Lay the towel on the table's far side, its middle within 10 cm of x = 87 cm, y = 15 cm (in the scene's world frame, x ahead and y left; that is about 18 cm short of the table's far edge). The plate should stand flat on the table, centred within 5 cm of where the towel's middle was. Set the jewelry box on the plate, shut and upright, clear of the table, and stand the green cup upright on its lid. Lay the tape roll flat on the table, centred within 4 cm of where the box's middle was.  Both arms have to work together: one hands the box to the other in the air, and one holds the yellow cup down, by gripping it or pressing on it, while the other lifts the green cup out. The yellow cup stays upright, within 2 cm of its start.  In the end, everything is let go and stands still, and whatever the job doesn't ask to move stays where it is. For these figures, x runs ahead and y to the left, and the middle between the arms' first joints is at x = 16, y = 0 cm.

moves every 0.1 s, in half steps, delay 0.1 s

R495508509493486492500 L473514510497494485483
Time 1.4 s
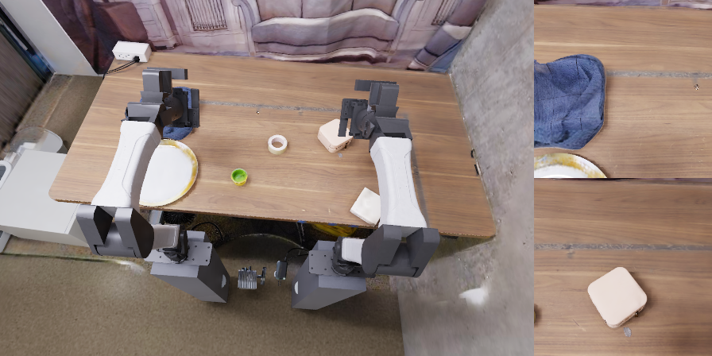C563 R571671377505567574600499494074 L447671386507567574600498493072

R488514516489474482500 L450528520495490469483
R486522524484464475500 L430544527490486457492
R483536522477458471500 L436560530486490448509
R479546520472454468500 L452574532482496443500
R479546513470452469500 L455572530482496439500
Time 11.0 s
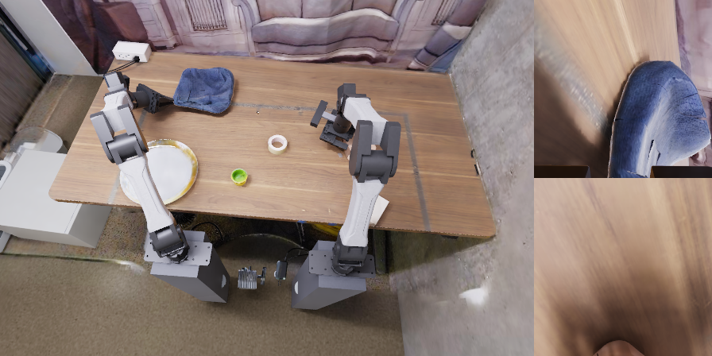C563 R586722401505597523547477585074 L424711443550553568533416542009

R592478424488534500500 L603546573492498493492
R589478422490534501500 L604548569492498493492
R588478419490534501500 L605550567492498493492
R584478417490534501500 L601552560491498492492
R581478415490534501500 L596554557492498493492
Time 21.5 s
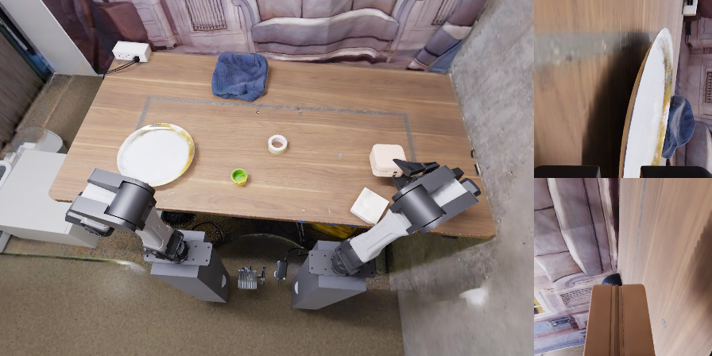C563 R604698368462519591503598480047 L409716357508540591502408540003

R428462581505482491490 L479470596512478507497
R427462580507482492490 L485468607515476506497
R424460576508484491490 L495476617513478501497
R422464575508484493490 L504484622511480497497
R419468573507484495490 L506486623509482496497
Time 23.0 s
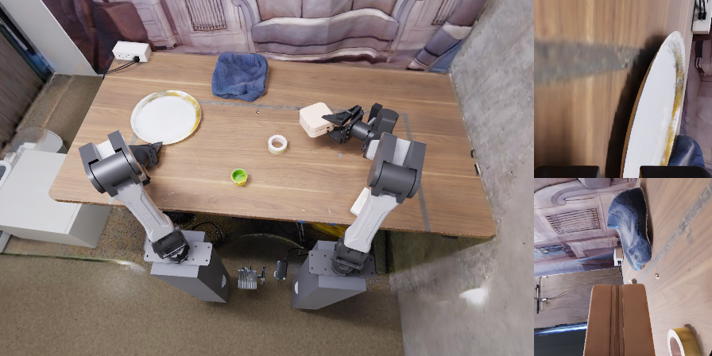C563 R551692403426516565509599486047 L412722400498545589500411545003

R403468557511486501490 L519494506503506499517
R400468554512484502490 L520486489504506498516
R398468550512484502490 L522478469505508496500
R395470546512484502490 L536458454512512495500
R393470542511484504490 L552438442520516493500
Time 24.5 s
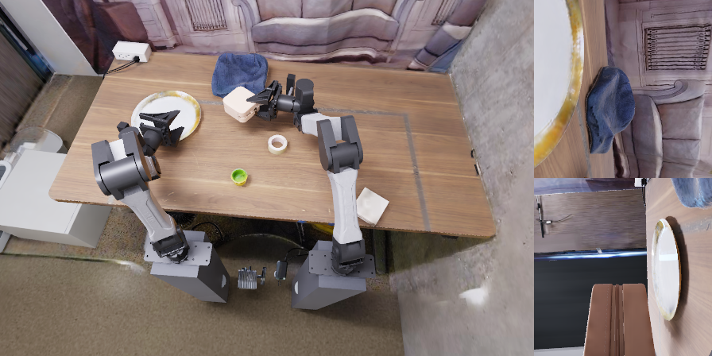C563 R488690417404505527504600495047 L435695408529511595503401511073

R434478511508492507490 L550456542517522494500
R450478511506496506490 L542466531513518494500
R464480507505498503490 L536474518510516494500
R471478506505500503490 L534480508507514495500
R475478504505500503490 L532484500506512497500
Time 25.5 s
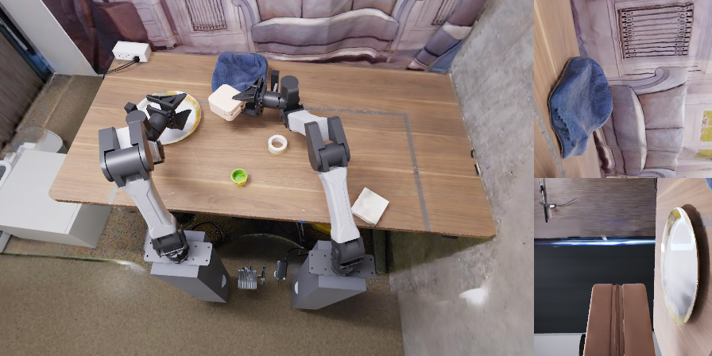C563 R478689418402501521501600497047 L441688419537502593501400502073

R483484502 L522490494504510498500
R489490503 L515492495504506498500
R495496504 L506494497
R501500505 L503498499
R504502505
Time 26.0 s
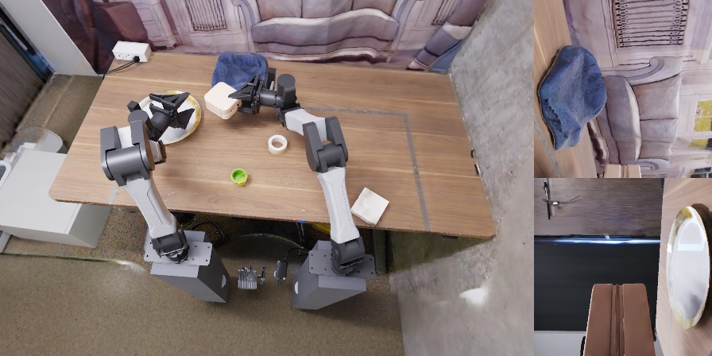C563 R475686418402500521500600499047 L444687418541499591500400499073

R502502504
R503502502
R503502502
R503502502
hold
L532502497499508502500
L561500494499516502500
L590500492499522502500
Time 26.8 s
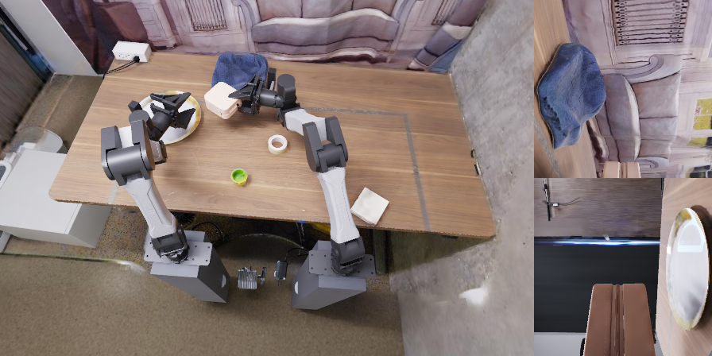C563 R475687418402500521500600499047 L446687418542499591500400499073

L599500488499524502500
L581500487499520502500
L562500489499516502500
L543500490499512502500
L537500491499510502500
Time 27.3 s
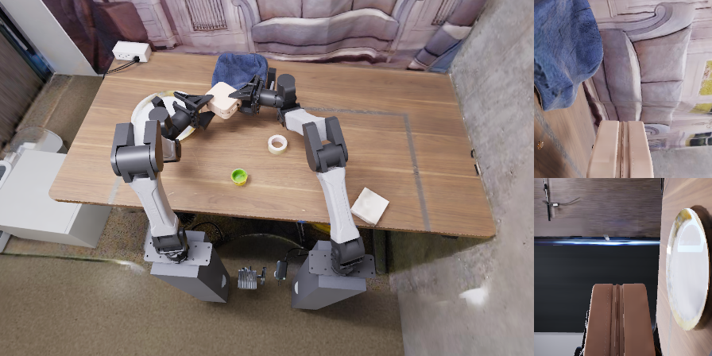C563 R475687418402500521500600499047 L464687416556499583500400500073

L524500495499506502500
L513500498
L500500500499500502461
L497500501499500502461
L497500501499500502474
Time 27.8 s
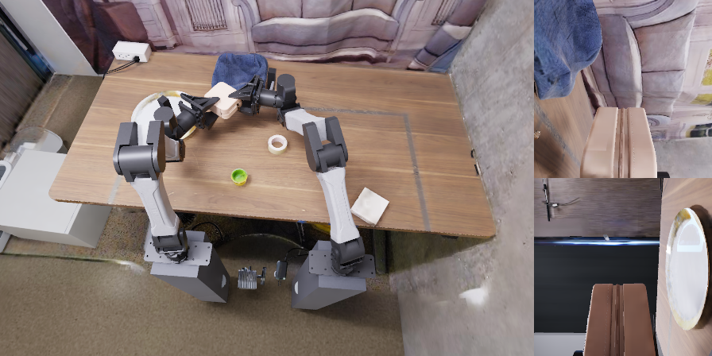C563 R475686418402500521500600498047 L468687415559500581500400500047

L497496501500500500488
L497496501500500500488
L497496501500500500488
R501500494504496500528 L498498499
R500496488508494502528 L498500499497502501490
R531496483506494501522 L479514500492500502490
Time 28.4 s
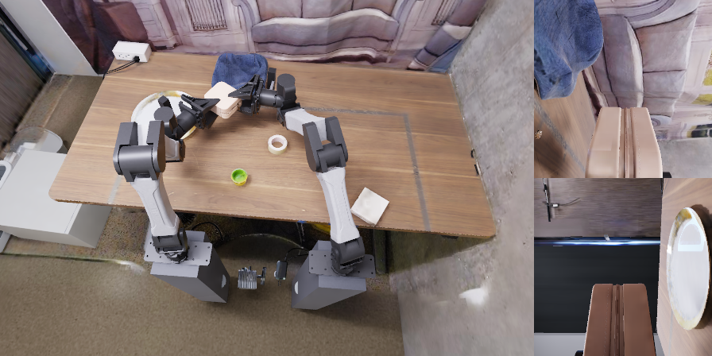C563 R475686418402500521500600498073 L468688415559501580500400501047

R559498478506496501500 L459524499488498505490
R583520476503498495500 L441522506488500509490
R603526481502502488500 L426518513488500514490
R585496477514502480477 L426510517489502515490
R557472468522496473477 L433510512489506515490
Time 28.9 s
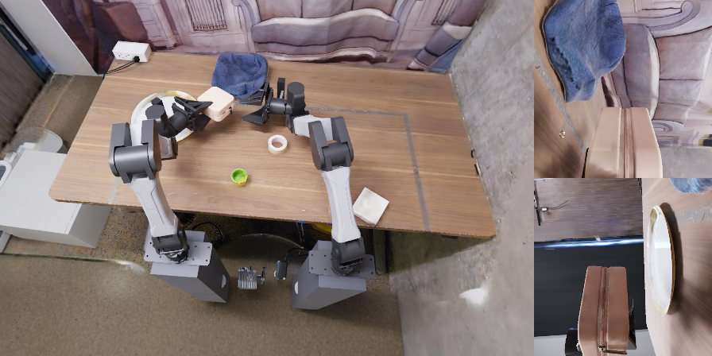C563 R486697417403506522504600493068 L460692416559510580503401510047

R531462458525492468490 L440514507488508514490
R520470449523490465510 L444518505487508515490
R524492447519490458500 L446520501486508513490
R529508450515492453500 L449524501486508513490
R535512451515494449500 L449528501484508512490
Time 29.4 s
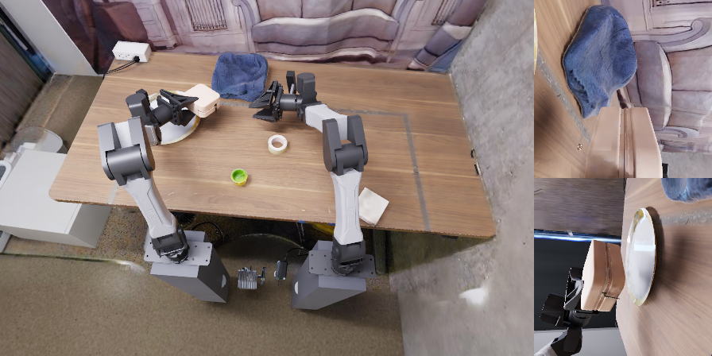C563 R494695412405525521526596506052 L447692420560520578512402516047

R539504448516494444500 L449532501482508511490
R542492450521494443500 L452534500482508511490
R542482455526494443500 L453534498482508511490
R539480456527492444500 L454532497483508509490
R539484456527492444500 L454530497483508509490
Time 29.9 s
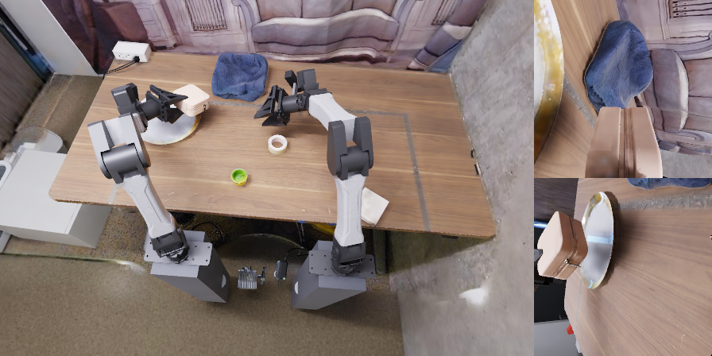C563 R501697405417551521555582516052 L437694422560531574519405524047

R538486457527492441500 L454530497483508509490
R540488458527494441500 L455528495484508507490
R543484460528494442500 L457528494484508507490
R545480461528496442500 L456528493483508506490
R548482461527496444500 L456528493483508506490
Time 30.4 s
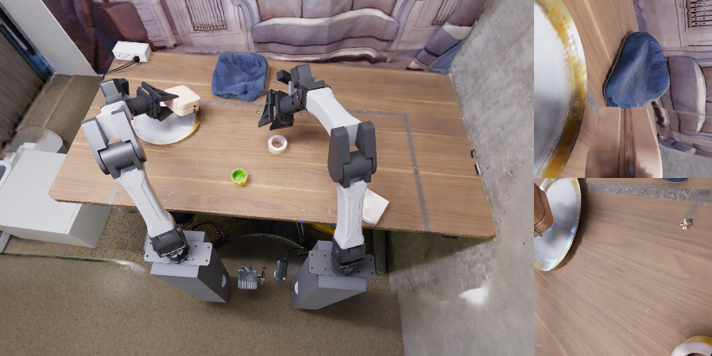C563 R506698400434571525575560528052 L429696424560539570526408529047

R550490457524496442500 L456528493483508506490
R552502454520498440500 L457528491483508506490
R555506453519498439500 L454528492482506508490
R550504448518496444500 L454526497484506507490
R546498448518496448500 L451526502486504508490
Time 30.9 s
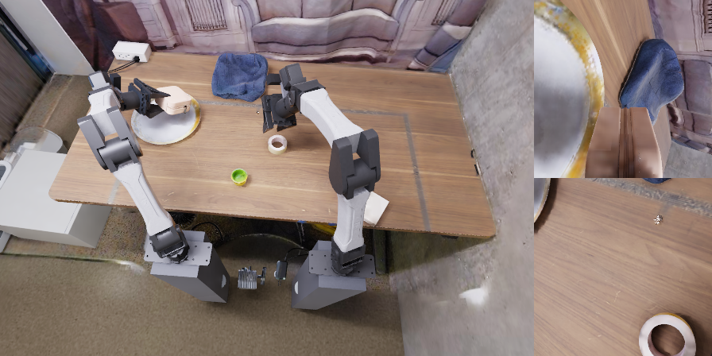C563 R511697395458584535588529537052 L420697427561546564531411534046

R539494451516496456500 L455526502488502509490
R534492457514496464500 L459526499489500507490
R530492464511496472500 L467526497490500506490
R528494468508498477500 L471524498493500505490
R523492472505498482500 L476524498494498506490
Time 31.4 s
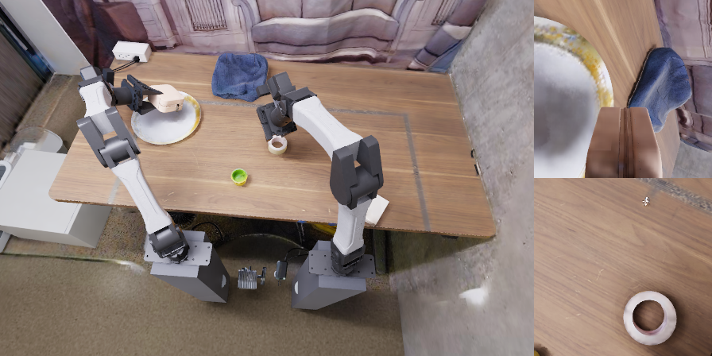C563 R514698388475588540591507542052 L414697429561550561536414536046

R518490476505498487500 L480522498495498504490
R516488477503498490500 L483520497495498504490
R515488478503498495500 L482520499
R515488478 L483520497
R513486477 L485520498
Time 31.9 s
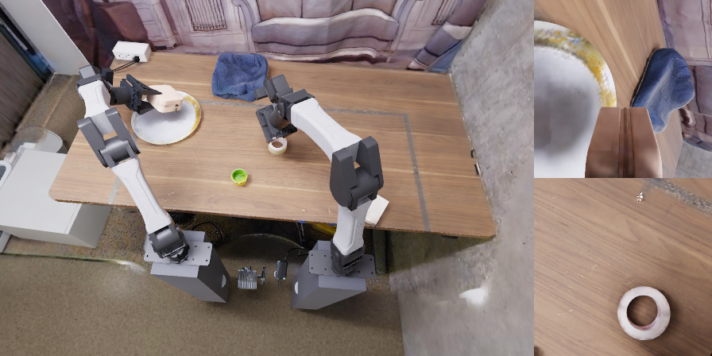C563 R515698388479589541591502542052 L413698429561551561536414536046

R512486479 L485520498
R508486486 L485518498
R505492491 L489512499
R503502495 L496504500
R503508495
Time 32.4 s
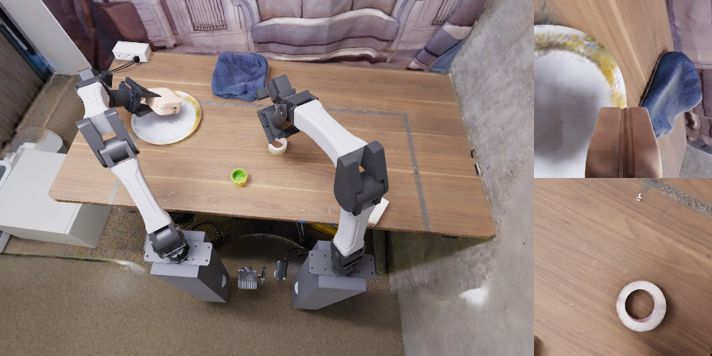C563 R516696385480588543590500543052 L410701429559553560537415539046

R501506498 L503496502
R498504499 L503496502
L503496502
L502496501
L502496501
L502496501
L502496501
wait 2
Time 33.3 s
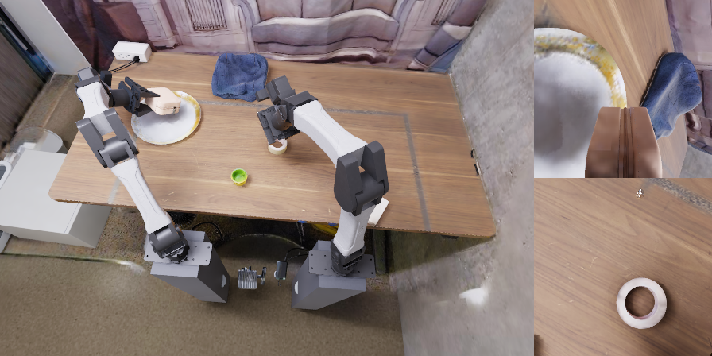C563 R516696385480588542590500543052 L410700429559553561537415538046

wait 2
R487526527503500502500 L501510505502500501490
R472550553507500504500 L503520511503498502490
R464576567507500504500 L505530512
R462590575507500504500 L505542512
R467578566509500505500 L511548509
R469560558510500506500 L513546510
R474542550514500508500 L517548507498498496490
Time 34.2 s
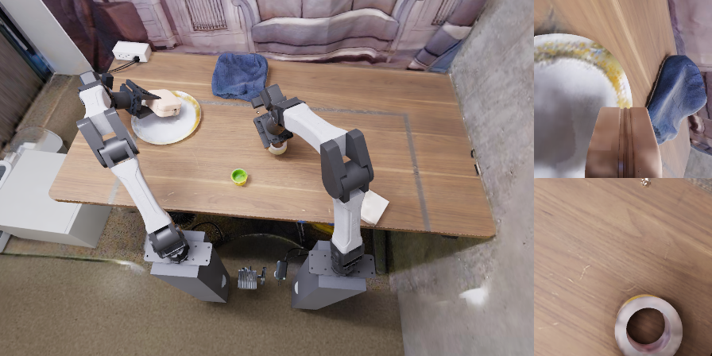C563 R513712391482590539590500543052 L410705429558553562538415537046

R479538541514500508500 L520550505496500495490
R487542527509500505500 L520540505
R494552515503500502500 L517534503
R495544513502500501460 L515530502497500498528
R495532513503500502460 L513526501498500499528
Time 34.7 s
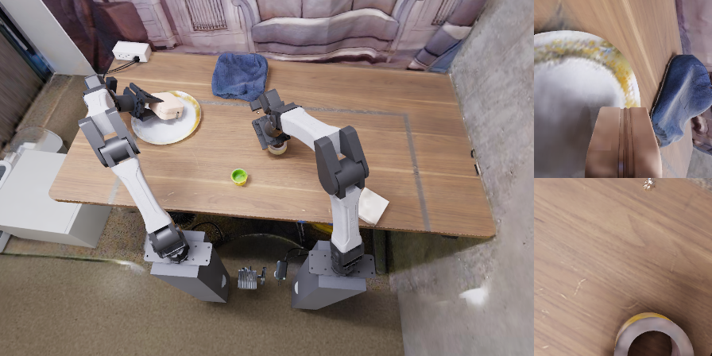C563 R512719393481590540590500543038 L411708430559553562538415536052

R496520507500500500462 L508534493497500498522
R502520497497498498483 L504540484495502497500
R500494504500494500489 L496536475495502497500
R494466515505488503489 L487530470
R533462523505488503489 L480528459495502497500
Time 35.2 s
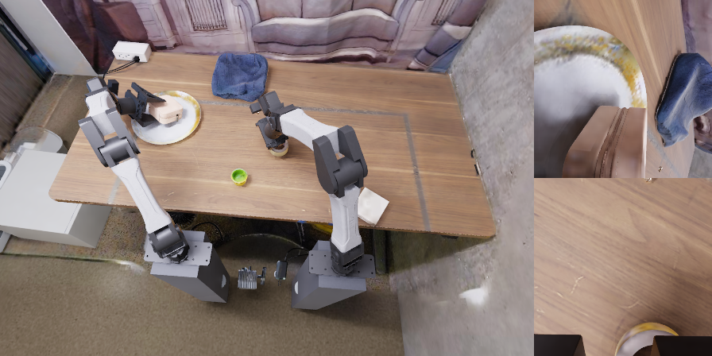C563 R512720393482590540590499544011 L412711429559553561538415537074

R569458533507490504490 L473522455496502495500
R604464536508492507490 L470512444491500492500
R631466536506496506490 L475508435486500488500
R636470527506494506490 L476478440495504493500
R626476521506490506490 L474448448505510499500
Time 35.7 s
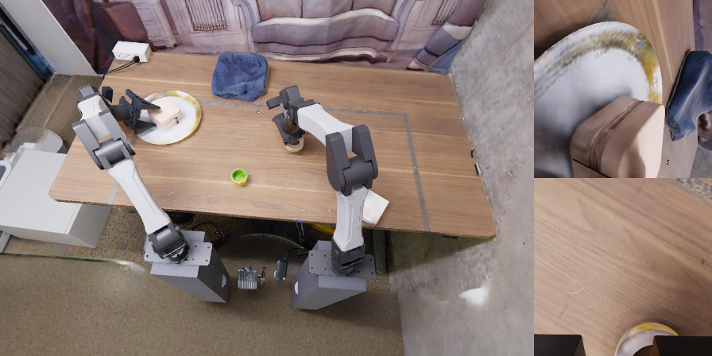C563 R529718398482590539589498545011 L406713422559554560537416539074

R617482516504488505490 L487434454519518506500
R615482517504488505490 L499422458531526513500
R619482526509496505490 L523436451535532515500
R621482535511502504490 L540442447538536517500
R582492533511500504490 L551446444540538518500
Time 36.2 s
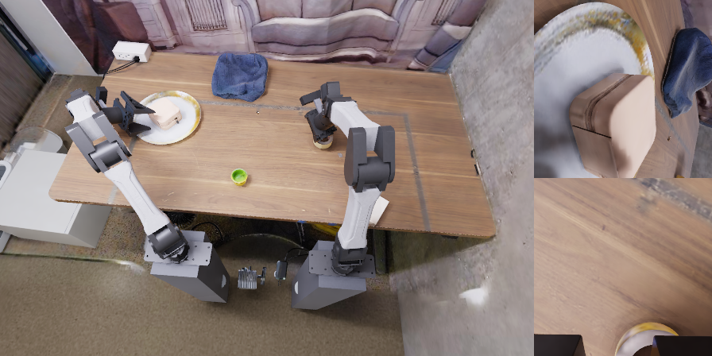C563 R556718401482590539590499543011 L405708415565551557544414526074

R543502529511496504490 L557456440538540517500
R508514523507494504490 L558466443537540516500
R488526516504492505490 L562470443538542515500
R491526516504494505490 L566470445538542515500
R490520517506494506490 L566468445539542516500
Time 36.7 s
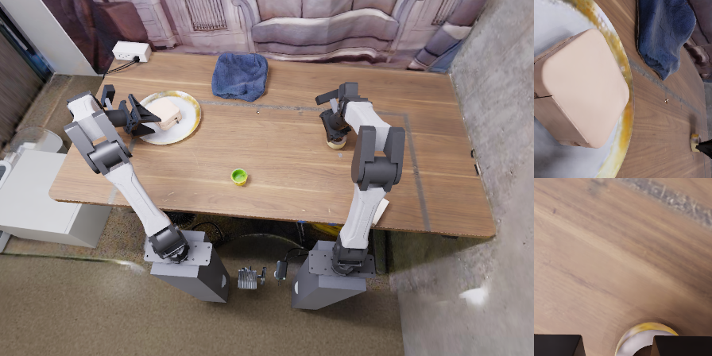C563 R566719402483590539591499541011 L414705405573545551555417494074

R491518504500496504539 L563466446539542516500
R491518492494496506539 L563466446539542516500
R485484505502490508534 L560468447539542516500
R480448519509486512513 L561470445539542516500
R458430508518474517521 L561472445539540516500
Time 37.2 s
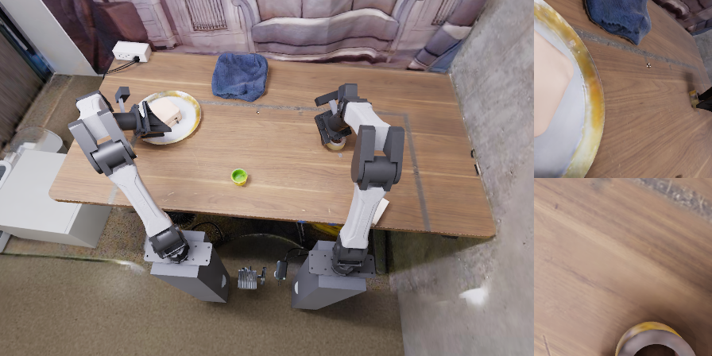C563 R565720401482591538591500542052 L423704398580543542558426466074

R440416500527466522524 L561472445539540516500
R422422476528456528513 L560472447537540516500
R409434457527452529500 L558474448538540517500
R404452454527448529500 L556478447537540516500
R405464457529448530500 L553482443536540518500
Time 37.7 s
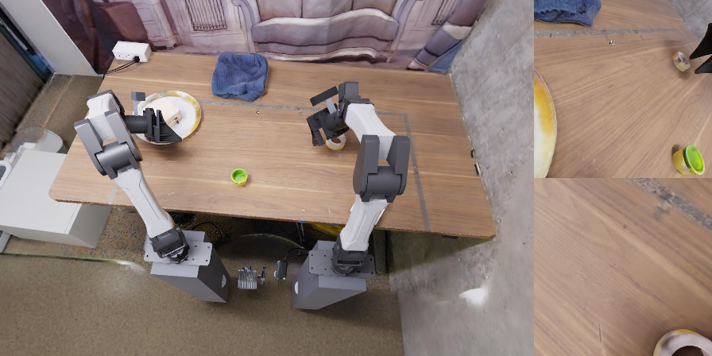C563 R555710395464584540580507560074 L434702390585542531551441438074

R406468462530450531500 L551484444535540520500
R407464465532450532500 L552486442535542520500
R407462470537450533500 L552486442535542520500
R407462470537450533500 L550488441535542520500
R408466468538450534500 L548490440534540522500
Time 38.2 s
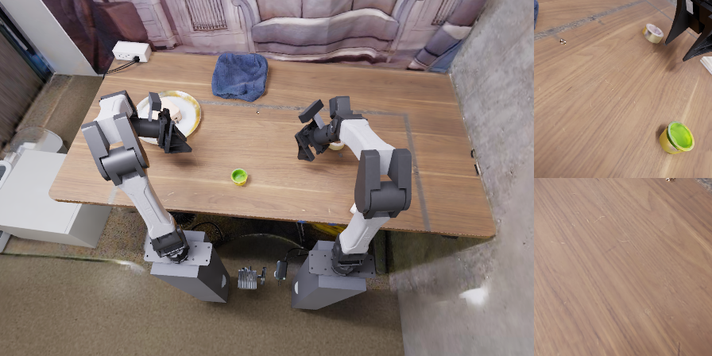C563 R537709381438572531556513582074 L446700381588544518536462415074

R408468468538450534500 L547490442534540522500
R409470466538450534500 L546492443534540522500
R408470468538450534500 L543494449535540520500
R410478464536452534500 L543496449535538520500
R414486460532454532500 L543496449535538520500
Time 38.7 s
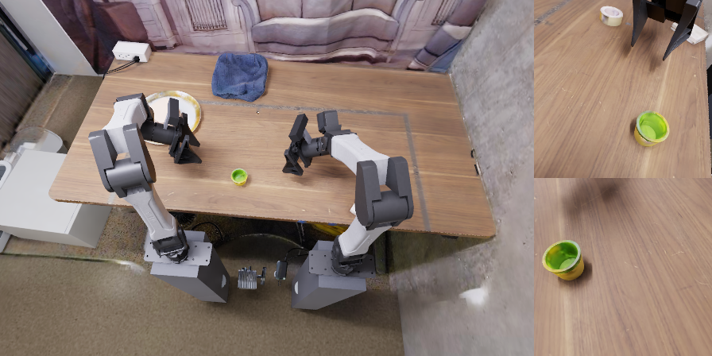C563 R522710371421559518530511595074 L455698372587549506519479404074

R426490464528462528500 L537496455531532518500
R438490471525468526500 L530496464528528516500
R452488484522476522500 L518500473523520513500
R463488493521480519500 L513504477519516511500
R473488498517486514500 L507506483516512509500
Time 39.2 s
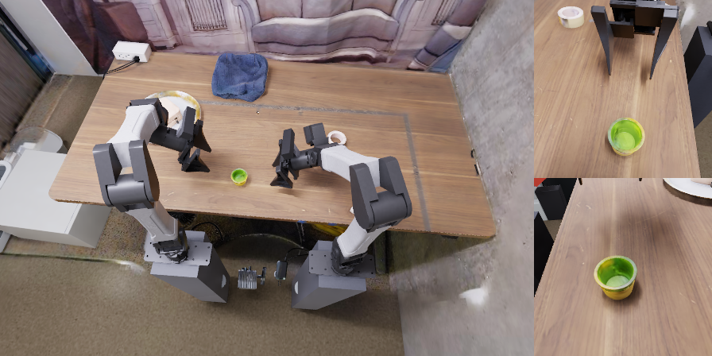C563 R511713361413549505510507599074 L463696365584554498502493400074

R478490501515488513500 L503504486513510510500
R484490504512492511500 L501504491509508508500
R487490506510494510500 L498504492509506508500
R490490506509494508500 L498504492508504507500
R490492506509496508500 L498502492508504507500
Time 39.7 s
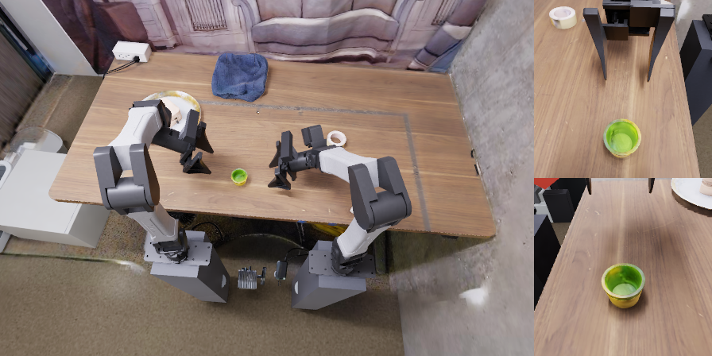C563 R509712360411546503506504600074 L464696364583555497499496400074

R490492506509496508500 L498502492508504507500
R490492506508496507500 L498502492507504504500
R493492505506496506500 L498502496
R494494506504498505500 L498504499
R497496505
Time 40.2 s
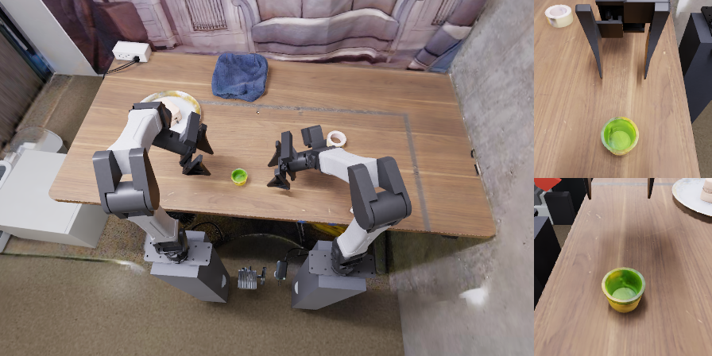C563 R508712361410544503504502600074 L464696363582557497497499400074

hold
hold
hold
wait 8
R480498511504502509500 L518514517503494499500
R457496524509504517500 L537530535507490500500
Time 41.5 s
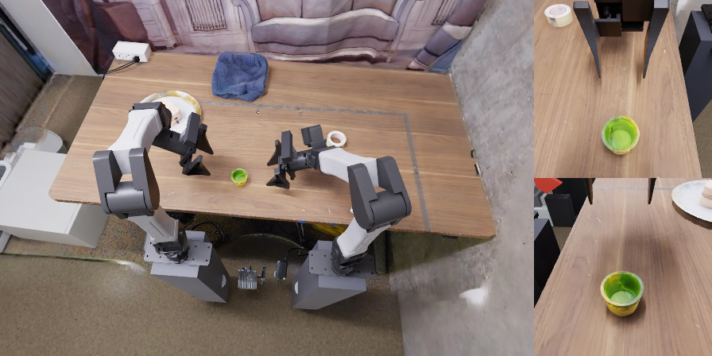C563 R508711361410543503504501600074 L464697363582558497497500400074

R452496523510504519500 L543530538507488500500
R444500517507502520500 L554530535508490498500
R444500514506502522500 L560530532509490496500
R439506509507500525500 L566536513502496497500
R441506506505500524500 L566536501498498496500
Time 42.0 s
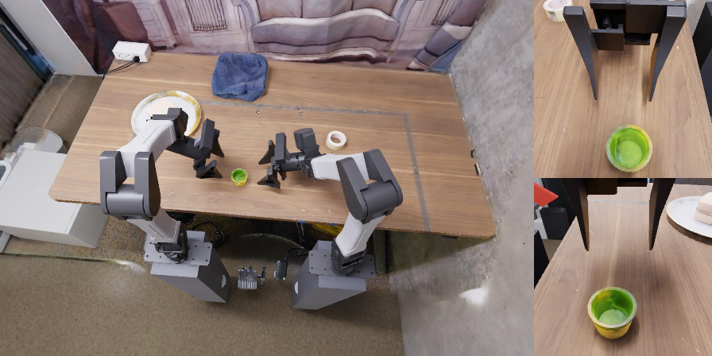C563 R498716364406533505505498600074 L475707364581558499497502400074

R456496505507500520500 L545522505
R459488507507500520500 L531514511501494498500
R458488506506500522500 L523510516501492498500
R458494501503500523500 L524512514501494498500
R459496495501500522500 L525514509
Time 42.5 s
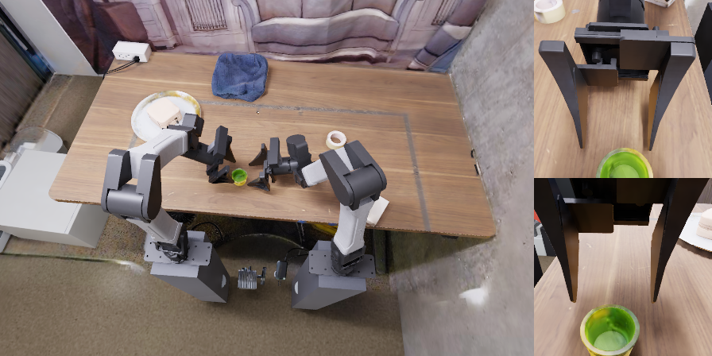C563 R490719364403523505504497600074 L482711364582557499497502400074

R471488498502500517500 L518512508
R478484501502500513500 L513510505
R484488500501500510500 L510510503
R487500495 L508512498496498502500
R487508490495498504500 L509512496
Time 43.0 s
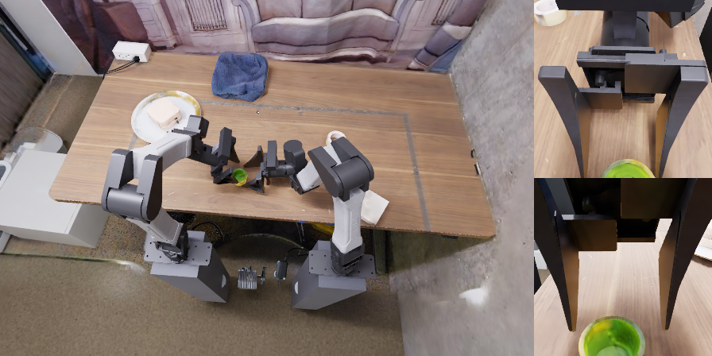C563 R487719364402517505504497600074 L484712364582557500498503400074

R489510491 L507510495495500501500
R489510491495500501500 L508512493495500501500
R491506492 L506510494494500503500
R491500495 L506510494494498503500
R495498497 L504510498494498503500
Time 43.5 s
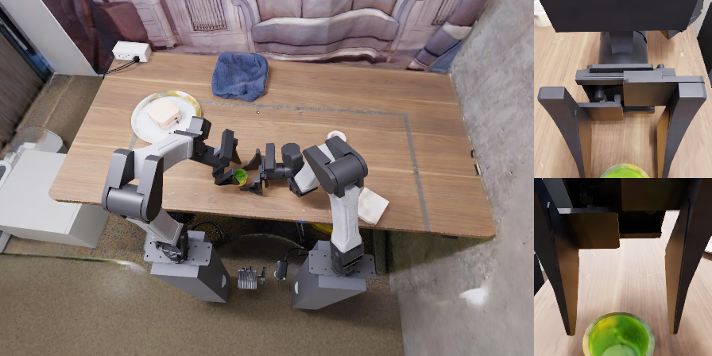C563 R486722362401517503503500600074 L485713363582557499496503400074

R496498500 L501510498495498501500
L501508498495498501500
L501510498495498501500
L501508498495498501500
L501508498495498501500
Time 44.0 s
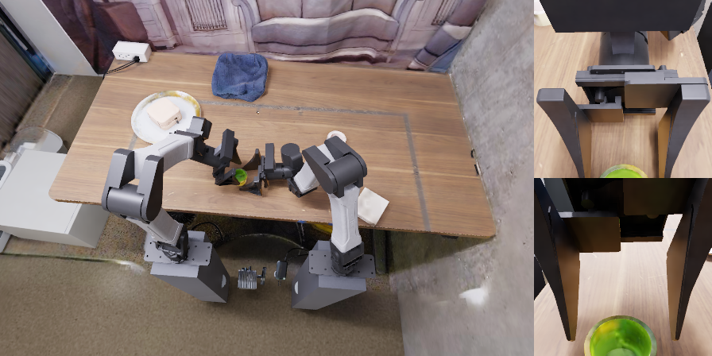C563 R485722362401516503503500600074 L486713363582557499497502400074

L501508498
L501504498
hold
hold
hold
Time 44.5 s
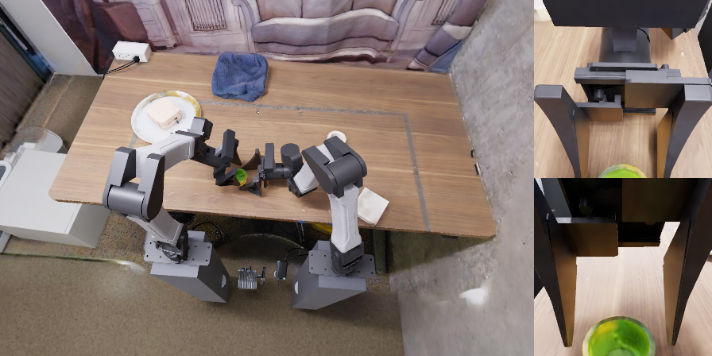C563 R485722362401516504504500600074 L486714363582558498498500400074

R501500498500498500460 L500500500500500500464
R501500498500498500460 L500500500500500500464
R501500498500498500468 L500500500500500500477
R501500498500500500484 L500500500500500500492
R500500500500500500485 L499500497500500500492
